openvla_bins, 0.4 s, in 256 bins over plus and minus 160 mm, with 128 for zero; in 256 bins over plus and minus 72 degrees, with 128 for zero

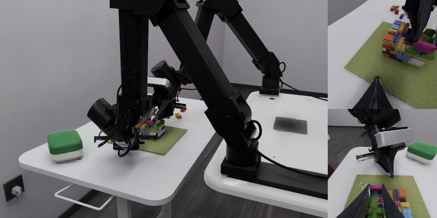R -38 30 913, -37 62 -69, -92 -14 37, 22. L -104 100 882, -1 25 97, 100 -1 1, 0. Camera 409, 0 -94 -34

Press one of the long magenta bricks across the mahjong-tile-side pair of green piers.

129 131 129 128 128 128 50 128 138 129 126 128 126 0
